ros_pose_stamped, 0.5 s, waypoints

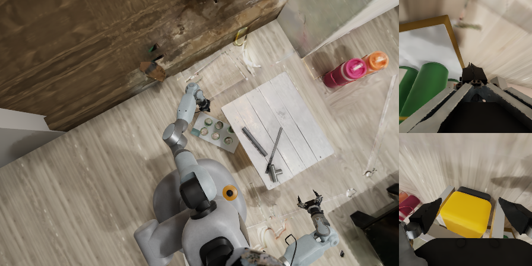R 534 -244 202, 32 43 -84, -93 -3 -37, 92. L 261 524 49, 20 -45 -87, 91 43 -2, 0. Camera 93 363 1501, 2 4 -100, 88 -48 0
right_pose: {position: {x: 0.5336, y: -0.2444, z: 0.2023}, orientation: {x: -0.717, y: 0.637, z: 0.025, w: 0.281}}
right_gripper: {position: 0.0922}
left_pose: {position: {x: 0.2608, y: 0.5244, z: 0.0492}, orientation: {x: 0.516, y: 0.817, z: -0.144, w: 0.211}}
left_gripper: {position: 0.0000}

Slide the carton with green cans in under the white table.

right_pose: {position: {x: 0.5337, y: -0.2441, z: 0.2024}, orientation: {x: -0.717, y: 0.638, z: 0.024, w: 0.281}}
left_pose: {position: {x: 0.2062, y: 0.5771, z: 0.0537}, orientation: {x: 0.467, y: 0.848, z: -0.124, w: 0.217}}
